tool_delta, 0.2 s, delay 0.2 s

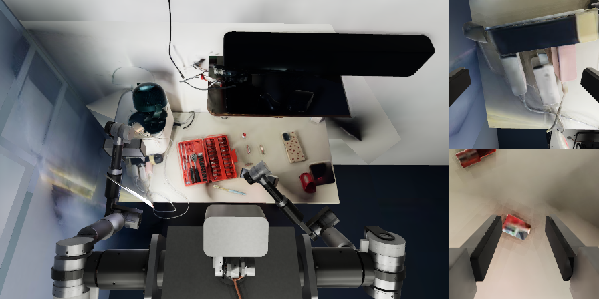R 215 1189 434, 37 87 34, 89 -23 -38, 32. L -403 1117 490, -1 100 2, 100 1 0, 82. Camera 1234, 1 90 44, 100 -2 0

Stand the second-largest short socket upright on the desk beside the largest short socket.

R504499501503470456501 L498499502500500500500
